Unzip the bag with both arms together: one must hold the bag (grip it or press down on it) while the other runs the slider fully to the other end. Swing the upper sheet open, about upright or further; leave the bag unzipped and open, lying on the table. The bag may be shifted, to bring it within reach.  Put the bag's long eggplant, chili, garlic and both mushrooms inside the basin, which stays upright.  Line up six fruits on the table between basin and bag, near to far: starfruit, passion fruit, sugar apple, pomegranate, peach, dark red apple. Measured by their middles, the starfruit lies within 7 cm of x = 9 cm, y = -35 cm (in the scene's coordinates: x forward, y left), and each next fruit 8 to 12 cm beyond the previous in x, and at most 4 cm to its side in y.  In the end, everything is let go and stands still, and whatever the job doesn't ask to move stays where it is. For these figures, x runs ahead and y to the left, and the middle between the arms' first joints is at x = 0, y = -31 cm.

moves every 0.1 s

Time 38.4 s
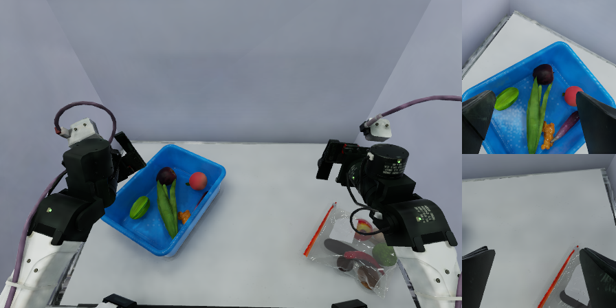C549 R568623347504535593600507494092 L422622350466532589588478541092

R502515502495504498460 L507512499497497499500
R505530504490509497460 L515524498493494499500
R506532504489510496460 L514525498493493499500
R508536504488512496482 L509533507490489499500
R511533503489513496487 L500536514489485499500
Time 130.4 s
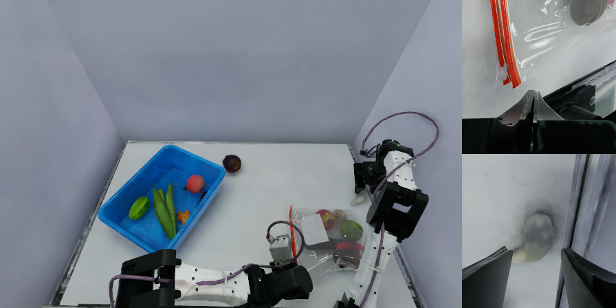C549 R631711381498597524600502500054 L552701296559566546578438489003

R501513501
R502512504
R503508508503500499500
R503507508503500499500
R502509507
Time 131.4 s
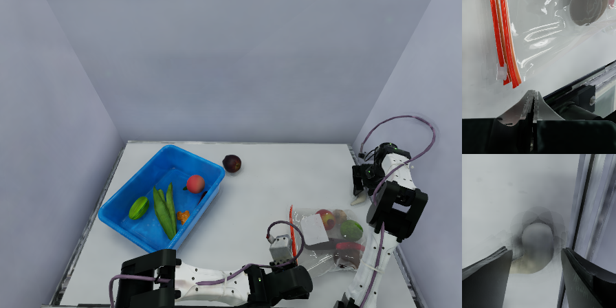C549 R631715382498597525600502500050 L552701296559566546578438489003

R501509503500501501474
R501509503500501501481
R500509503500500500493
R500509503500500500465
R500509502500500501465
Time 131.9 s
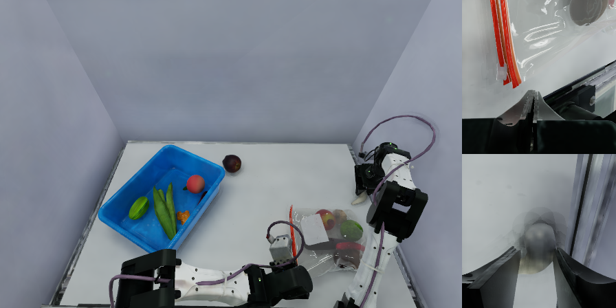C549 R631715382499597526600501500036 L552701296559566546578438489003

R500509501499500501465
R500509500
R499508500
R499508500
R499508499
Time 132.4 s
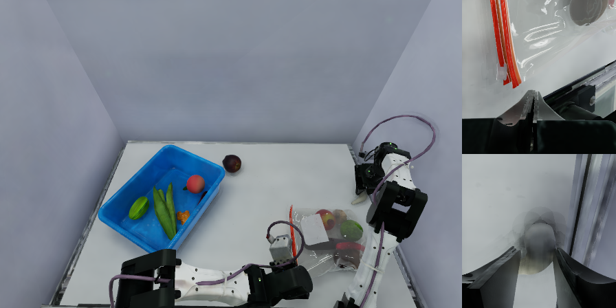C549 R632715383499596526600501500036 L552701296559566546578438489003

R499508499
R499508499
R499508499
R499508499
R499507498
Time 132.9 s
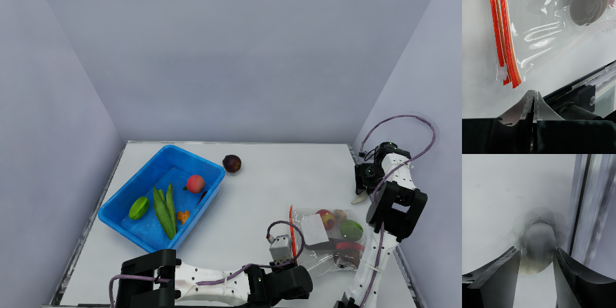C549 R632715383499596526600501500036 L552701296559566546578438489003

R499507499
R499507499
R499507499
R493505500
R487503501
R479498501
R471493502
R460478504
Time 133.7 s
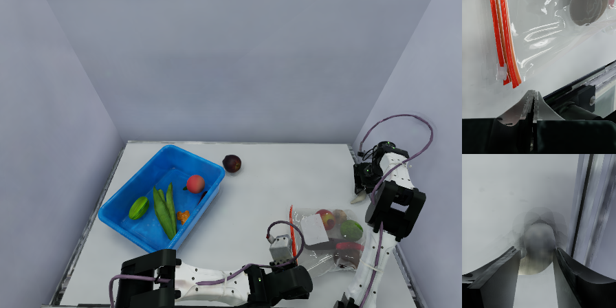C549 R630715384500596526600500499036 L552701296559566546578438489003

R451462503
R447448501
R450434498
R454425497502503499490
R470436493503503499490
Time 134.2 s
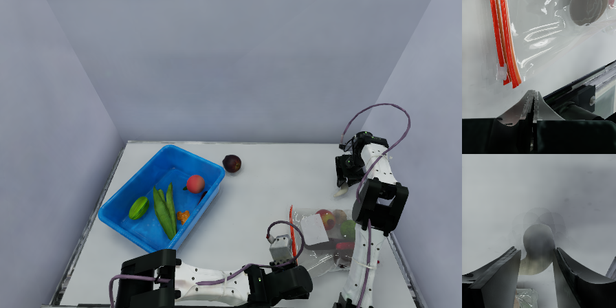C549 R610708388495597523600504503035 L552701296559566546578438489003

R468435489502504498490
R467437488503502498490
R462436488504501497490
R464439488504501497490
R460442486505497498490
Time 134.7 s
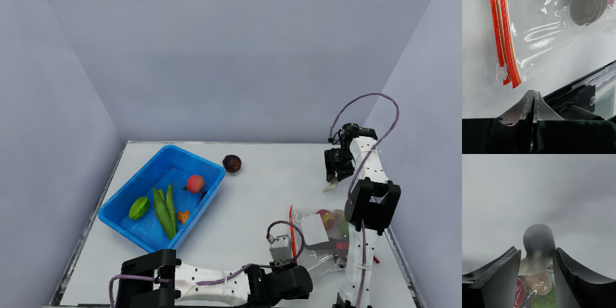C549 R596698388495597522600504503035 L552701296559566546578438489003

R459448484504495498490
R465453483504494498490
R463458480503493498490
R461463479503493498490
R464467479503493498490
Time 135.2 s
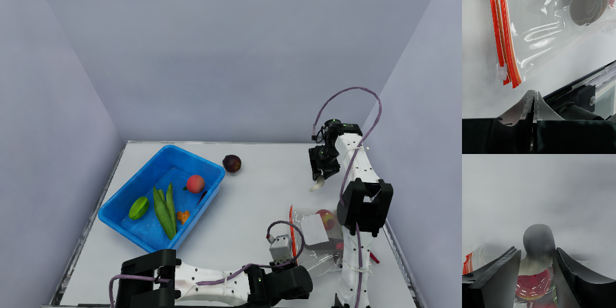C549 R580693385493598520599505513035 L552701296559566546578438489003

R462469480504493498490
R462470482506493498490
R466471484507494498490
R464473484507493499490
R463475486508493499490
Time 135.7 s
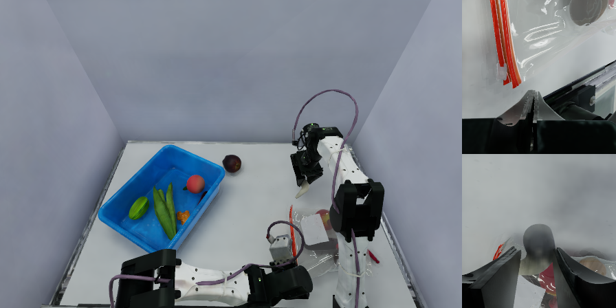C549 R564693379491598518597505525035 L552701296559566546578438489003

R467477486508494499490
R465479486507493499490
R465480486508493500490
R468480488508493500490
R467484486508492500490
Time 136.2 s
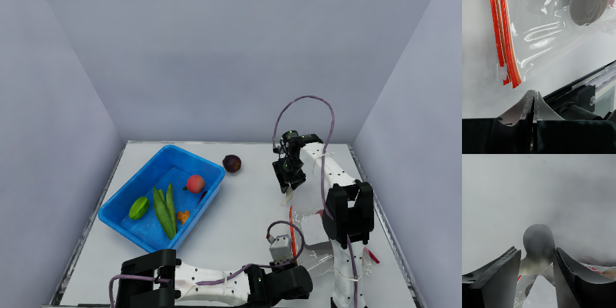C549 R549697374489598516593505536035 L552701296559566546578438489003

R466486488508491500490
R469486489508491500490
R470491490507493501490
R471495491508495501490
R475497492507497501490
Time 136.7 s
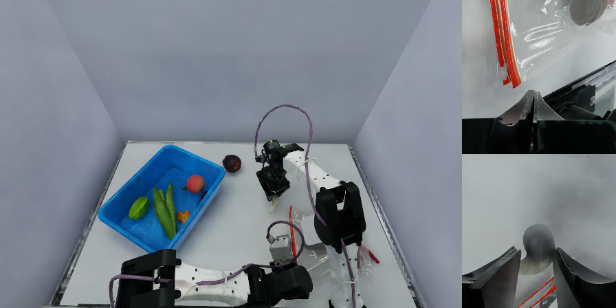C549 R535704369487598515588505546035 L552701296559566546578438489003

R479504493507499501490
R481508497508501501490
R487510499507502501490
R492512501507502500490
R495513505507502501490
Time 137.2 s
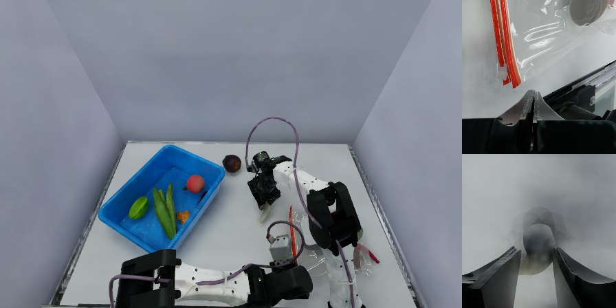C549 R528713366486598517588504548035 L552701296559566546578438489003

R499508505506502500490
R501501504504502500490
R501497504504501499490
R502497503504501499490
R502497503504501499519
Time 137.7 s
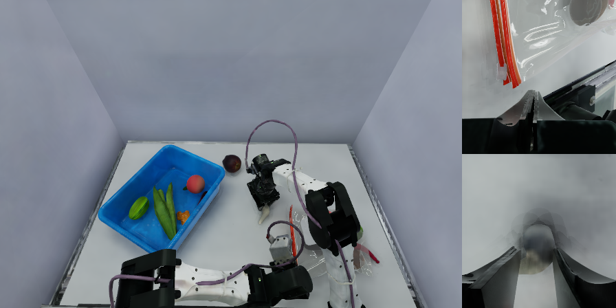C549 R528715366486597519588504547035 L552701296559566546578438489003

R502496503503501499519
R502496503503501499518
R502494501
R502483498
R503474495
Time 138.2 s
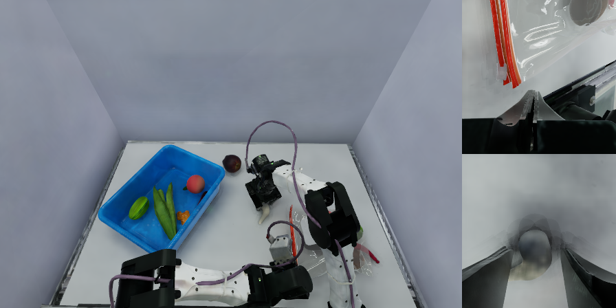C549 R529716368487597521589502546053 L552701296559566546578438489003

R503464494
R503455493
R510452499500507501471
R518453504500513501471
R526459505498520501479
